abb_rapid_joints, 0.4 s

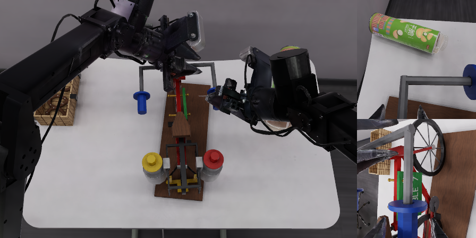R joints 22 90 54 -10 -28 39, 350 -78 197, 38 67 -64, 5 -71 -71, 41. L joints -26 126 106 -35 42 48, 437 -35 198, 5 -79 -61, -100 -6 0, 30. Camera 2 0 866, 42 0 -91, 0 -100 0
T_ROB_R: MoveAbsJ [21.7,90.4,54.1,-10.1,-28.2,38.9], vmax, fine, tool0;
T_ROB_R: g_MoveTo 41.4;
T_ROB_L: MoveAbsJ [-25.6,126.3,106.0,-35.1,42.0,48.2], vmax, fine, tool0;
T_ROB_L: g_MoveTo 29.8;

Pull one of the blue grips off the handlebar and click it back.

T_ROB_R: MoveAbsJ [21.8,90.5,54.2,-10.0,-28.1,39.0], vmax, fine, tool0;
T_ROB_R: g_MoveTo 0.0;
T_ROB_L: MoveAbsJ [-25.6,126.0,105.5,-34.5,41.7,47.6], vmax, fine, tool0;
T_ROB_L: g_MoveTo 0.0;
